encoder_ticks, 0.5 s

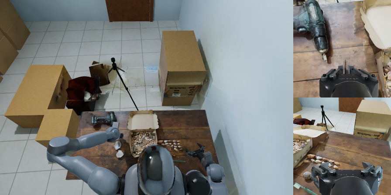R joints -118 68 68 137 24 -32 -29, 299 -314 156, 75 23 -62, 30 -95 1, 99. L joints -29 -29 94 -111 -125 21 -43, 431 253 24, 30 -3 -95, -11 -99 0, 16. Camera -93 38 1393, 56 -1 -83, -2 -100 1
708,2826,2820,3611,2326,1684,1721,99,1720,1715,3118,786,624,2286,1554,16

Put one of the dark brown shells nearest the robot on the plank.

701,2588,2696,3648,2430,1574,1925,83,1656,1754,3099,738,573,2341,1509,20
